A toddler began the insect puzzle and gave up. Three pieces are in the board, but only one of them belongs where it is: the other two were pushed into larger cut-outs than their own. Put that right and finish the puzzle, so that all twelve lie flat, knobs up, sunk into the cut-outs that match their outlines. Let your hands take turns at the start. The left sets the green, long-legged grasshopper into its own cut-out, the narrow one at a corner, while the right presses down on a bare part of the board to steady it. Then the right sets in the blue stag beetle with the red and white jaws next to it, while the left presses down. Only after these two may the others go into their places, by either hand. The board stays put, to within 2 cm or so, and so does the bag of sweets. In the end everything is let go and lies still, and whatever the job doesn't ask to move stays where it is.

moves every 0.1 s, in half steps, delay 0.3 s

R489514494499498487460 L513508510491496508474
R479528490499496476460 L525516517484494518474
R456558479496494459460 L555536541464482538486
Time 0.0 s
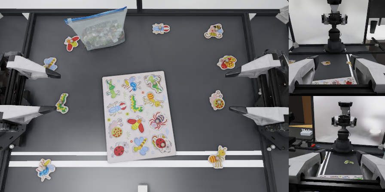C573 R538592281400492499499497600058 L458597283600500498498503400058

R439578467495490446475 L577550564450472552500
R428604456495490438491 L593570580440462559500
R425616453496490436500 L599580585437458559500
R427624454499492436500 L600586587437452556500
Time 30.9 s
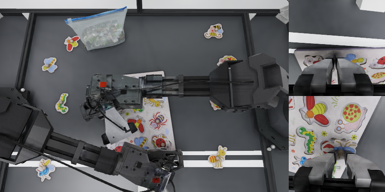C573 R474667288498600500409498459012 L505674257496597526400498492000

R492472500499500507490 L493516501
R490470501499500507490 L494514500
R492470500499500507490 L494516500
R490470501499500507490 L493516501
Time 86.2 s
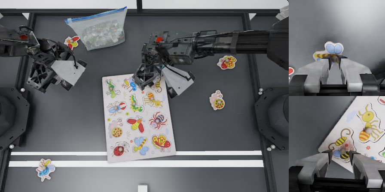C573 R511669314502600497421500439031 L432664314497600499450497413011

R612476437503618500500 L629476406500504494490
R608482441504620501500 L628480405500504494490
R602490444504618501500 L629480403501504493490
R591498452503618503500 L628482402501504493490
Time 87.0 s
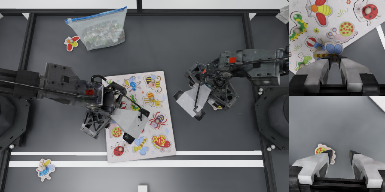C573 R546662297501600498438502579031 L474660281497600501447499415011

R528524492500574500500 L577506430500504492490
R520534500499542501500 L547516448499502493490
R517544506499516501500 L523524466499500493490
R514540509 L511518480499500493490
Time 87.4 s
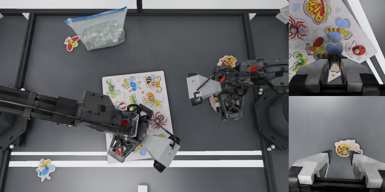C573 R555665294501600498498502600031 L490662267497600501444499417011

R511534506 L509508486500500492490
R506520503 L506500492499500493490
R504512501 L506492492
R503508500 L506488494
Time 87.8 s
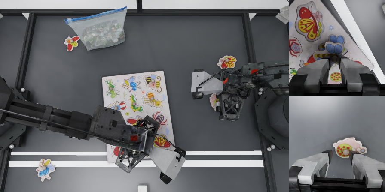C573 R557671295499600498511502599031 L494668262498600501443499418011

R501506499 L506484494
R501506499 L507484496
R501506499 L506484494
R501506499 L507484496
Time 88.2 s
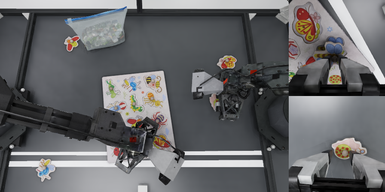C573 R558672296499600498511502599031 L493670262499600501443500418011

R501506499 L509482494
R503506500 L507484496
R501506499 L507484496
R503506500 L507484496
R501506499 L504484496
R501506499 L506484494
R501504499 L507484496
R508512503 L506498492500498497490
R513518507 L506508489500496497490
R513524510500500500495 L507514490
R513526510501500499495 L507510490500496497490
R514524506500500497491 L506510494
R513520501500498497493 L504508496500498500490
R511516500499500496493 L500510497
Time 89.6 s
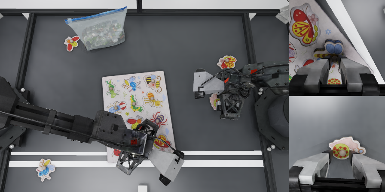C573 R559675297499600498512502599028 L493672261498600501445500417011

R510514499 L494510497501500501490
R510514499499500496480 L494508497
R509512497499498496481 L494508497
R513512496500496494488 L494508497
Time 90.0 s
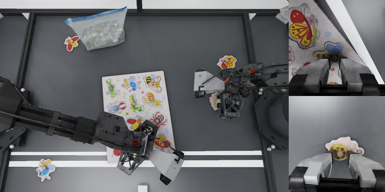C573 R560676298498600498512502599020 L493675261497600501445499416011

R513512499500498494489 L494508497
R511512497499498496489 L497506497
R511512497 L494506497
R513512499500498494490 L494508497
R511512497 L496506496
R511512497 L496506496
R511512497 L496504496
R511512497 L494506497
R511512497 L494508497
R513512499 L494508497
R513512499 L497506497
R511512497 L496506496
R511512497 L494506497
R511512497 L494508497
R511512497 L494506497
R513512499 L496506496
R513512499 L509488494499500496514
R511512497 L520472492497500491509
R511512497 L518470493497500491513
R511512497 L517470492499500493506
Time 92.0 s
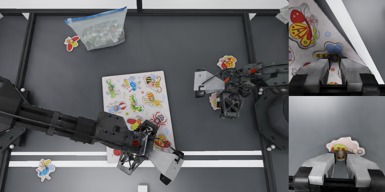C573 R560676298498600498512502599012 L493675261497600501445499416012

R511512497 L516464493500500492509
R511512497 L514460494499500493506
R511512497 L508448500499500493500
R513512499 L504436504499500490500
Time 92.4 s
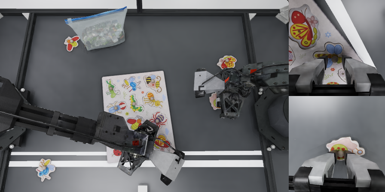C573 R560676298498600498512502599012 L494674260497600501446499416027

R513512499 L490438518496462490500
R511512497 L473452530493424493500
R511512497 L456466546490394496500
R511512497 L449472556490380496500
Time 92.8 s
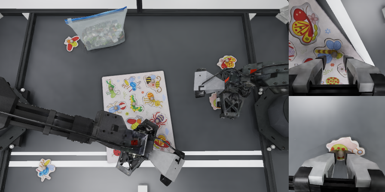C573 R560676298498600498512502599012 L493670260497600501448499415031

R513512499 L446468565490374496500
R511512497 L446468565487374496500
R501496501501498499490 L443468568486374497500
R489480506503498503490 L443470570486374497500
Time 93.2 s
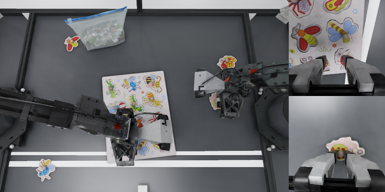C573 R560676298498600498512502599012 L483667267498600496511496401031

R484464501 L439474575486374500500
R477452500 L436478575484374501500
R439448481500502503490 L432480579483374503500
R405446464501504501490 L430482583482374501500
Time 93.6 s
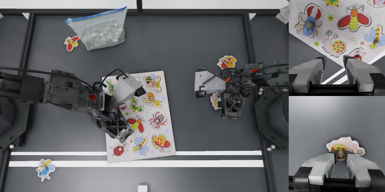C573 R560675298499600498511502599012 L472664277503599490579491440031

R376456448501504499490 L425486586480374503500
R359464443 L423488587480374503500
R348468443500502500490 L423490593480374503500
R342468443501504501490 L420492596479374501500
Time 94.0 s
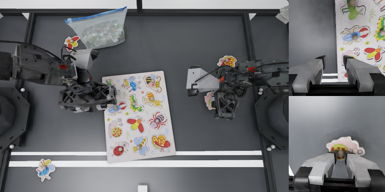C573 R550666294499600499515501599012 L460661290511598485598492516031

R336470443501506504490 L416496606477376500500
R336470440501504504490 L413498614477374500500
R335474441501504504490 L412500624484394498500
R335476441501506504490 L410502628493416496500
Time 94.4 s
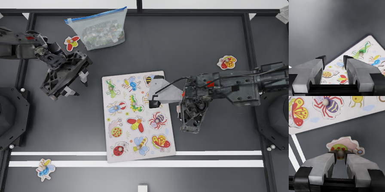C573 R525661285500600499518501598012 L447659306521597485558500582031

R341480444501506507490 L419504637504450496500
R346482447501506507490 L426508641511476497500
R364490457501508507490 L454512641513490499500
R383500464501510507490 L477514638511494500500
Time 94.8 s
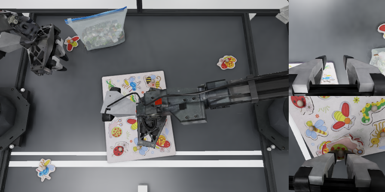C573 R498659275500600499522501598012 L433659328529595493501506600031

R424518485501508507490 L509518620507496499500
R456530501501504507490 L531524599
R476524507500502506490 L532532558
R480510508500500508490 L528538526
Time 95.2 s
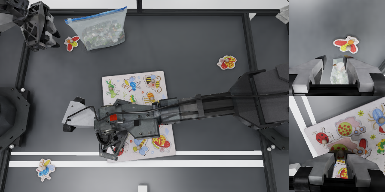C573 R477661269500600500527500596012 L425662351530595501494501600031

R483496508500500508490 L520532506
R486488506500500508490 L516524499500502500500
R491488503 L506512497
R493488501 L501506499
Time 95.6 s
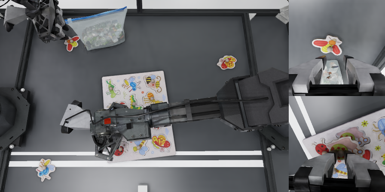C573 R474668270499600500528501596012 L430668361530595502493500600031

R494488500
R494484500
R493484501
R493484499
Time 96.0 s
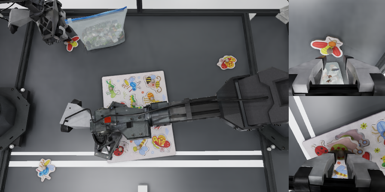C573 R474668270498600500528501596012 L431670360530595501493501600031

R493484499
R493484499
R493484501
R493484501
R493480501
R494484500
R493482501
R493482501
R492482500
R490488504501500504490 L503506494
R487492513501502504490 L503514489
R486496514 L506520483500500500495
R483496517500504506490 L503526480499500501495
R482492513500502508490 L502524482499500501491
R483488508500500508490 L500522483497500500494
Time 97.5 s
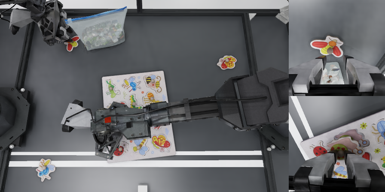C573 R474670271499600500529500596012 L431671360531595502493500600030

R486486503500500506490 L499516487496500501494
R489484503 L496512490
R489484500 L497508491497500500481
R486478500500500508490 L497506491497500500482
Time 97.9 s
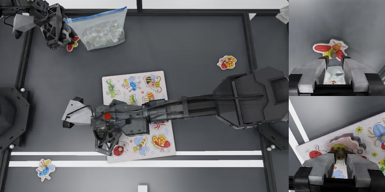C573 R473672273499600500530501595012 L432674358531595502493500600021

R486480500500500508490 L496504493499500501490
R486478500500500506490 L494506491499500501490
R489478503 L496504493497500500490
R489480500500500506490 L496504493
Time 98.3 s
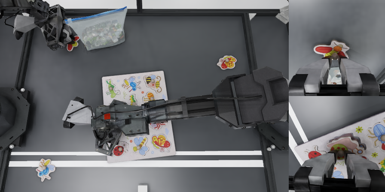C573 R474672273499600500530501595012 L432675358531595502494500600011

R486478500500500508490 L496504493
R487480501501500507490 L496504493
R487478501501500507490 L494504494
R489478500500500506490 L496504493
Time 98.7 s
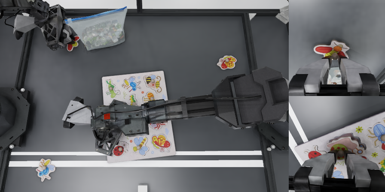C573 R474672273500600500530500595012 L432675358531595502494500600011

R489478503500500506490 L494506494
R489478503500500506490 L494504494
R489478500500500506490 L494504494
R487478501501500507490 L494504494
R487478501500500508490 L494504494
R487478501500500508490 L494504494
R489478500501500507490 L494504494
R490478501 L496506493
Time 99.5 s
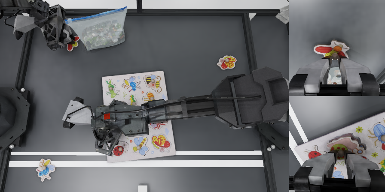C573 R474672273500600500530501595012 L432675358531595502494500600011

R490476501 L497504494
R490476501 L496504496
R490476501 L496504496
R490478499 L496504496
R490476501 L497504494
R490478499 L496506493
R490478499 L496504496
R492478500 L496504496
R490476499 L497504494
R490478499 L496504496
R490478499 L497504494
R491480503 L497504494
R491484506 L497504497
R491486508 L497504497
R493486507 L499504496
R494492506500498503490 L497504497
R497500503 L496504496
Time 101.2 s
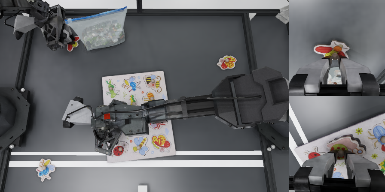C573 R473672273499600500530501595012 L433675358531595501494501600011

R497500503500500500490 L497504497
R499502501 L497504497
L497502497
R496496501 L497504497
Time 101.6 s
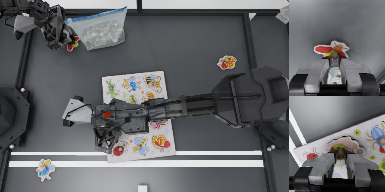C573 R473673274498600500530501595012 L433675358531595501494501600011

R496492501 L497504497
R496492501 L497504497
R496494501 L497504497
R494494500 L497504497
R496492501 L496504496
R496494501 L497504497
R496492501 L497502497
R494492500
R494492500 L497504497
R496492501 L497504497
R496492501 L499504496
R496492501 L499502496
R496492501 L496504496
R496492501 L499502496
R496492501 L496504496
R494494500 L497502497
R496492499 L499504496
R487470496499498507490 L497504497
R480450494499498513490 L499504496
R482450490500498511490 L497502497
R484450490499498510490
R494476494499500504490 L497502497
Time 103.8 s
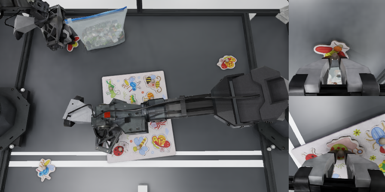C573 R473673274499600500530501595012 L433675358531595501494501600011

R501498501500502500490
R501502501
R501504499 L497502497
R504508499501500499490 L499502496
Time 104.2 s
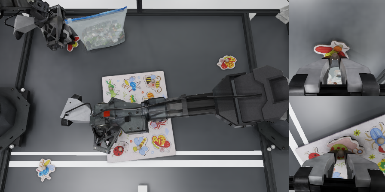C573 R472671274497600500530501595012 L433675358531595501494501600011

R504512501 L499502496
R506512500500500497490 L497504497
R507514499 L499502496
R506512497 L497502497
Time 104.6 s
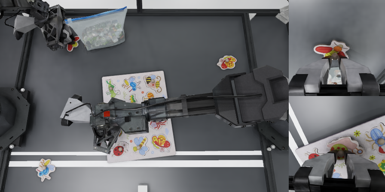C573 R472671274497600500530501595012 L433675358531595501494501600011

R506512497 L497502497
R507512499 L497504497
R506512500 L497504497
R504510499 L499502496
R503508497 L496504496
R504508499 L499502496
R504508499 L499504496
R504506499 L497504497
R504508499 L499502496
R503508497 L497502497
R503508500 L497502497
R503508500 L499502496
R503508500 L497502497
R503506497 L499502496
R503506500 L497502497
R503504500 L497504497
R503504500 L499502496
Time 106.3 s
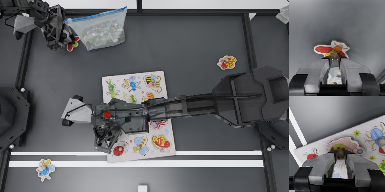C573 R472672274497600500530501595012 L433675358531595501494501600011

R503504500 L499502496
L497502497
L497502497
L497502497
R501496499 L497502497
R503492494 L497502497
R501494496 L499502496
R501494496499502501490 L496504496
R503502497500502500490 L499502496
R503506497 L497502497
R501504496 L497502497
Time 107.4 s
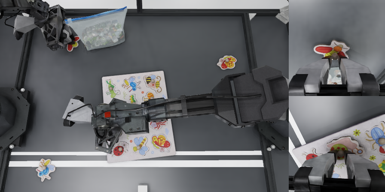C573 R473673274498600500530501595012 L433675358531595501494501600011

R503504497501500499490 L499502496
L499502496
L499502496
L497502497
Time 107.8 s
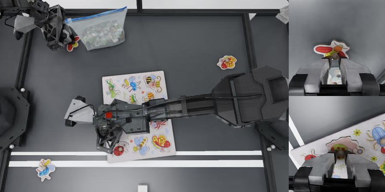C573 R474675274499600500531501595012 L433675358531595501494501600011

L499502496
L497504497
L497504497
R497498497 L497502497
R497498497 L499504496
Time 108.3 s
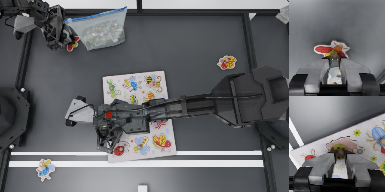C573 R474675274499600500531500595012 L433675358531595501494501600011

R497498497 L497502497
R497498497 L499502496
R497498497 L497504497
R497498497 L499502496
R497498497 L499502496
R497498497 L499502496
R497498497 L497504497
L499502496
R497498497 L499502496
R492482497499500504514 L497502497
R484468496499498507508 L497502497
R484466498500500508512 L499502496
R486468497499500507506 L497502497
R489466497499500507510 L497502497
R489462497499500507507 L497502497
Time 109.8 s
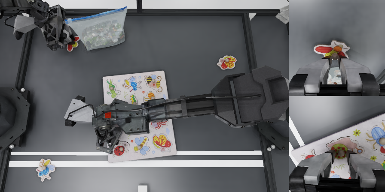C573 R474674274499600500531500595021 L433675358531595501494501600011

R496450501499500507500 L501484504503500500490
R499436504499500507500 L504464513507500499490
R535434527499512507500 L493458501507500499490
R570444551499526504500 L483456491509500497490
